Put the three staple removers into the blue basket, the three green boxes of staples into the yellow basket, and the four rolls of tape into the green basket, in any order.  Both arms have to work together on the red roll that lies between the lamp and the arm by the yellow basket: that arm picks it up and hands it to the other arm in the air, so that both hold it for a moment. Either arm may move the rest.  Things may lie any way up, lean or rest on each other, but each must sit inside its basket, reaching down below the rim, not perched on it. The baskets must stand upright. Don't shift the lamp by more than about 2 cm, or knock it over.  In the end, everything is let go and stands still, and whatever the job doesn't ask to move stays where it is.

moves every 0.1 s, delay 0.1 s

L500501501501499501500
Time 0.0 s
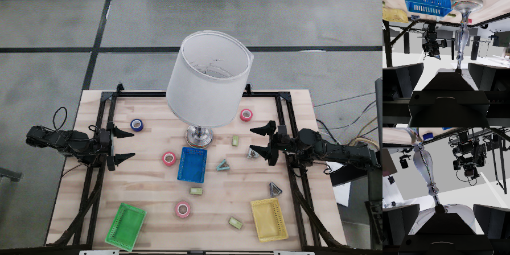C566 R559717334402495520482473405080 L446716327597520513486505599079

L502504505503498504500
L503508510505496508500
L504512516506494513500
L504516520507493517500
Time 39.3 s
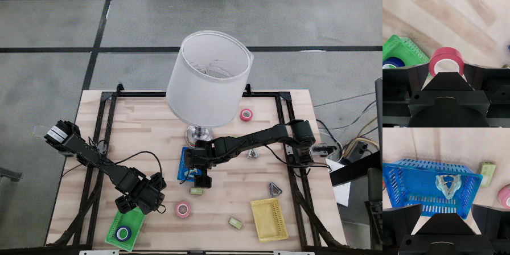C566 R505744312461592501498500400073 L451745278501600494588502547058

L461504462503528502490
L469503473502521501490
L481502484501512501490
L492501494501505500490
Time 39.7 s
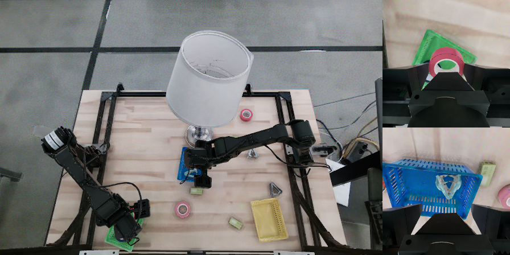C566 R505744312461592501498500400073 L437747264498600498599503514058

L498500499
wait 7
L500502500
L501505500
L500509499
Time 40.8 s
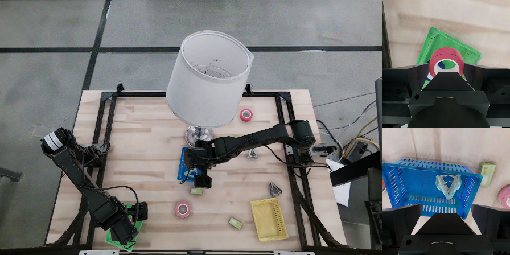C566 R505744312461592501498500400073 L435747264497600499599503511058

L500512499
L500513500
L500513500
L500514500
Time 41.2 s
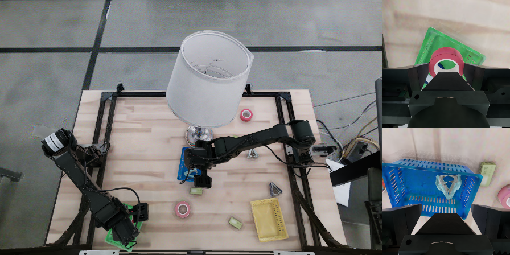C566 R505744312461592501498500400073 L435751264498600499599503511058

L500514500
L500513500
L499513500
L499511500
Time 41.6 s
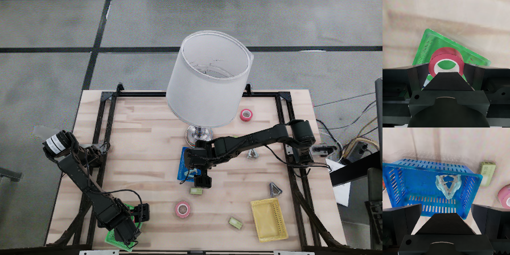C566 R505744312461592501498500400073 L436756264498600499599503511058

L500510500
L500505500500500500514
L500502500500500500507
L500498500500500501506
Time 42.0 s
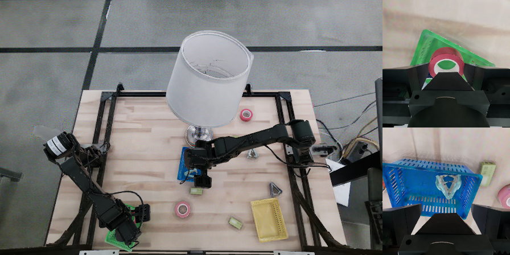C566 R505744312461592501498500400073 L436759263498600499599502511062

L499496500
L499492500
L499489500
L500487500
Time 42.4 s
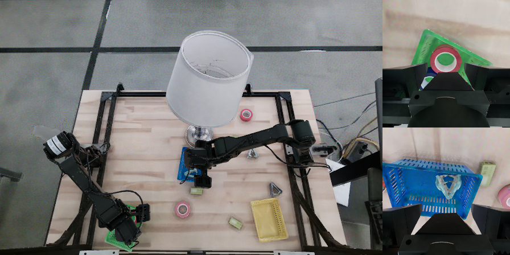C566 R505744312461592501498500400073 L436757264497600499599503511065

L500487500
L499487500
L499487500
L500487500
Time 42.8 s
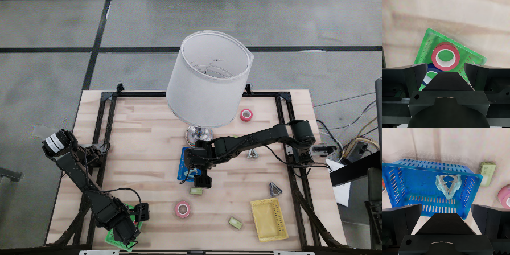C566 R505744312461592501498500400073 L436752264497600499599503511065

L501488500
L503490500500500500513
L504492500500500500513
L502496500500500500509
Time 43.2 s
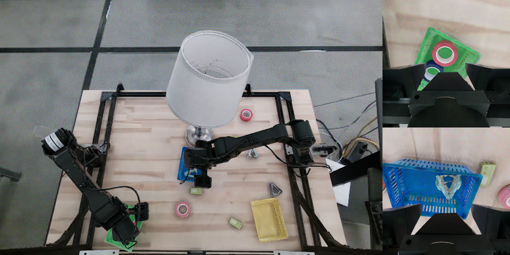C566 R505744312461592501498500400073 L436747264497600499599503511073

hold
hold
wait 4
R505502502
R510504504
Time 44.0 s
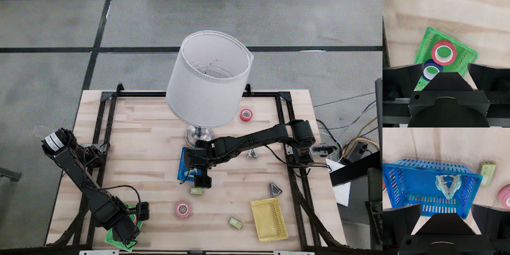C566 R505744312461592501498500400073 L437746264497600499599503511078

R513504504500501499500
R514504503
R515505503499501498500
R515504503
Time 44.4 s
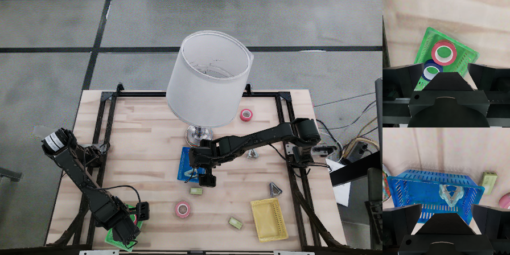C566 R510746313462593501497500400073 L437747264497600499599503511078

R513504502
R513503502500501499500
R513503503
R514504504500501498500
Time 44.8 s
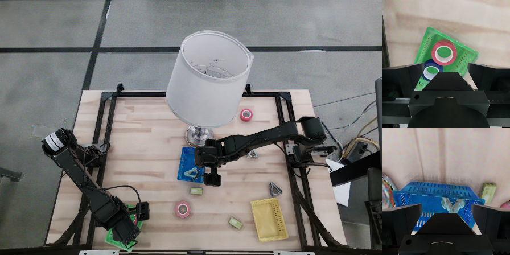C566 R516747314463593501497500400073 L437747264497600499599503511078

R514504504
R514504504
R514503504500501499500
R513502505
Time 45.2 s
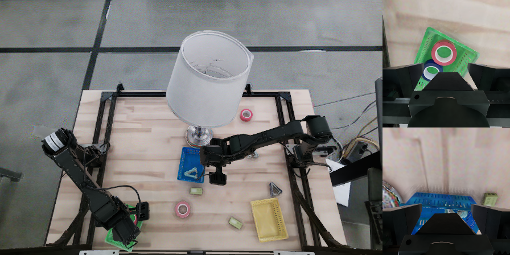C566 R521748315465594501496500400073 L437747264497600499599503511078

R513502505500501498500
R514503506
R513503505
R513503506500501499500
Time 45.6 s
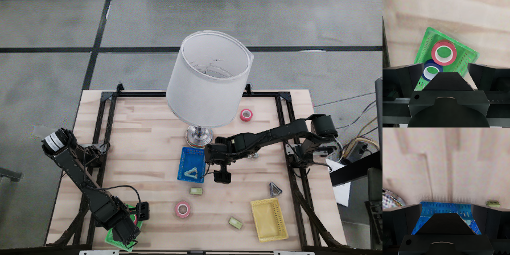C566 R527749317467594502494500400073 L437747264497600499599503511078

R513503507
R513502507500501498500
R513502507
R512502506
